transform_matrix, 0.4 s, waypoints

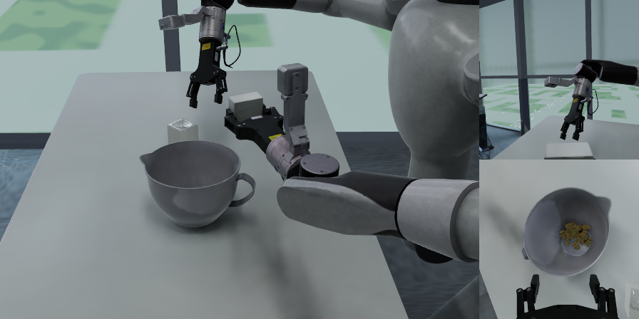R 451 -233 232, 11 65 -75, 74 -56 -38, 68. L 374 16 315, 36 -93 5, -93 -36 1, 57. Camera 437 1034 806, -4 -87 -50, -100 5 0
right matrix: 0.667 0.737 0.111 0.451 0.510 -0.559 0.654 -0.233 0.544 -0.379 -0.749 0.232; gripper: 0.068
left matrix: -0.012 -0.933 0.359 0.374 0.049 -0.359 -0.932 0.016 0.999 0.007 0.050 0.315; gripper: 0.057

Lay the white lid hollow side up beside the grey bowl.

right matrix: 0.699 0.712 -0.060 0.402 0.374 -0.294 0.880 -0.139 0.609 -0.637 -0.472 0.276; gripper: 0.069
left matrix: -0.383 -0.795 0.470 0.358 0.074 -0.534 -0.842 0.004 0.921 -0.288 0.263 0.300; gripper: 0.016
